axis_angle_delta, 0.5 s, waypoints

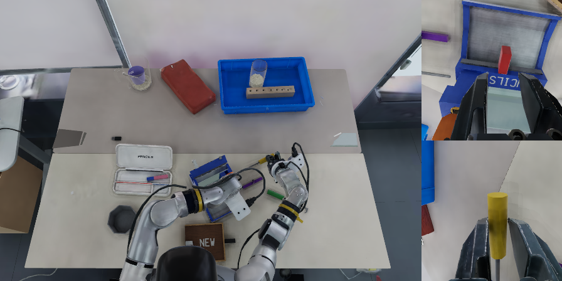R 404 -277 47, 69 14 -71, -66 -28 -70, 16. L 265 -105 106, 11 0 -99, -51 86 -6, 26. Camera 36 -45 1039, 42 -3 -91, -7 -100 0

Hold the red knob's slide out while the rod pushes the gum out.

right position: 0.0 0.0 0.0; rotation: -0.75 0.14 -0.65 0.1; gripper: 0.0
left position: 1.1 1.0 -5.2; rotation: 0.64 -0.42 -0.64 10.6; gripper: 2.6
